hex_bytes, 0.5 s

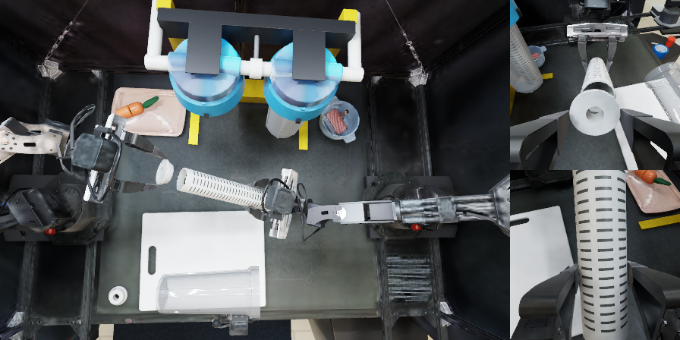R 21 667 31, -82 54 18, 21 0 98, 48. L -158 537 74, 80 57 -17, -21 1 -98, 50. Camera 856, 5 99 14, 100 -5 0

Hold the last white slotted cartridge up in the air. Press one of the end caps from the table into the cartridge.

7FF80580280180180B8458048198B480C8037FC6E5
